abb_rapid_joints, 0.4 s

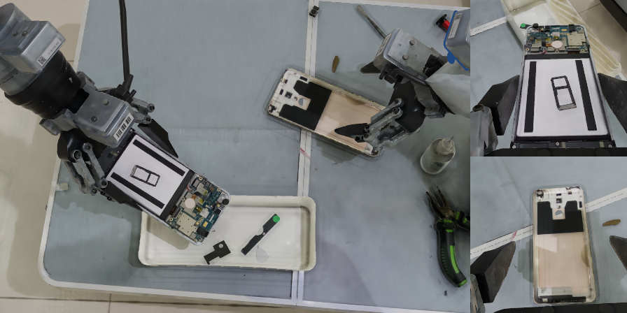R joints -27 44 -12 91 15 -39 -56, 517 -120 60, 22 58 -79, 93 -38 -1, 88. L joints -4 -39 53 -83 -31 -6 78, 397 107 90, -34 -61 -72, -88 47 2, 72. Camera 147 19 872, 34 0 -94, 3 -100 1
T_ROB_R: MoveAbsJ [-27.2,44.4,-11.8,91.4,14.9,-39.2,-55.6], vmax, fine, tool0;
T_ROB_R: g_MoveTo 88.0;
T_ROB_L: MoveAbsJ [-4.1,-38.8,53.3,-82.6,-30.6,-5.6,77.5], vmax, fine, tool0;
T_ROB_L: g_MoveTo 71.8;

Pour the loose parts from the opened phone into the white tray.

T_ROB_R: g_MoveTo 88.5;
T_ROB_L: MoveAbsJ [-12.2,-37.9,58.8,-92.5,-25.3,5.3,73.8], vmax, fine, tool0;
T_ROB_L: g_MoveTo 53.1;
